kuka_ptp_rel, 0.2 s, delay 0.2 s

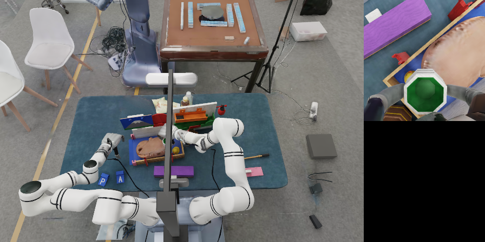R joints 99 -75 -9 -96 -43 37 -19, 394 44 173, -14 10 -98, 54 84 1, 48, tips 0 90 131, -12 132 153, -15 79 83, -30 81 74, -49 81 77. L joints -8 -53 -52 -129 1 36 91, 345 300 200, -11 -35 -93, 99 -6 -9, 96, tips 10 69 142, 23 154 147, 27 71 84, 38 80 72, 51 86 60. Camera -151 -24 1290, 52 -2 -85, -4 -100 0

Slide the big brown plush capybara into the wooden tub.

R: PTP_REL {A1 0.51, A2 -1.34, A3 0.89, A4 2.58, A5 -0.66, A6 -1.61, A7 0.97}
R: GRIP(0.0)
L: GRIP(102.0)
L: SET_index({index_x -0.2, index_y 0.9, index_z -0.2})
